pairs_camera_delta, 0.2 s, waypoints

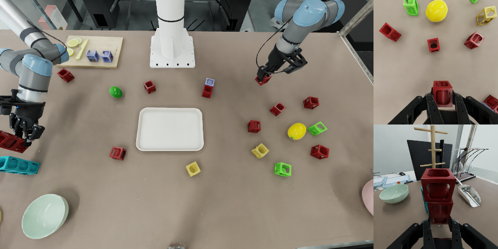R -632 65 600, -40 89 20, -89 -43 14, 45. L 377 -230 767, -4 41 91, -88 42 -23, 45. Camera 700, 5 -41 -91

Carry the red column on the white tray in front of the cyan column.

R: position x=-6 y=-1 z=-1 rotation rx=+0.1 ry=+0.5 rz=+0.4 grip=-40 | L: position x=+0 y=+0 z=+0 rotation rx=+0.1 ry=-0.3 rz=-0.2 grip=-40
